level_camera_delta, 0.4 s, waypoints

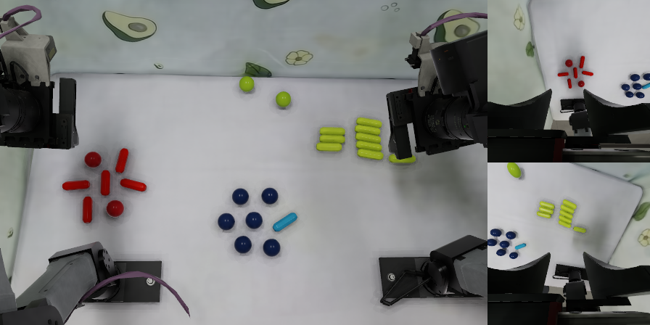R 282 641 265, -10 90 42, 98 0 22, 72. L -304 617 261, 0 91 41, 100 2 -5, 69. Camera 819, 0 94 33, 100 0 0

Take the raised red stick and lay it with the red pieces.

R500500500500500500501 L504493505502502499501
